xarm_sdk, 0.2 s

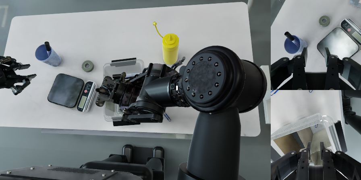R 286 -55 144, 10 18 -98, -97 26 -6, 23. L 375 310 237, 47 -22 -86, -78 -55 -29, 38. Camera 161 -193 851, 24 17 -95, 7 -98 -16
right.set_servo_cartesian([285.7, -54.8, 143.9, -176.7, 11.5, -104.2])
right.set_gripper_position(224)
left.set_servo_cartesian([375.4, 309.5, 237.1, -161.5, -25.6, -63.0])
left.set_gripper_position(373)

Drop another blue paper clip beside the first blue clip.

right.set_servo_cartesian([284.8, -81.5, 157.7, -175.8, 13.8, -109.3])
right.set_gripper_position(230)
left.set_servo_cartesian([375.5, 309.3, 237.3, -161.5, -25.6, -63.0])
left.set_gripper_position(378)
